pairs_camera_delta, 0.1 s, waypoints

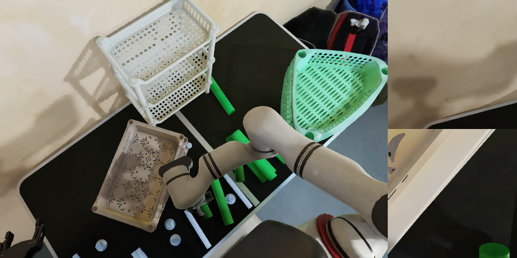R 27 247 855, 17 39 90, 90 -44 2, 27. L -403 244 613, -34 -51 79, 91 -38 15, 63. Camera 908, 0 -33 -95

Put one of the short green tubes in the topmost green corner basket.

R: position x=+1 y=-11 z=-28 rotation rx=+0.1 ry=+0.0 rz=+0.0 grip=-27
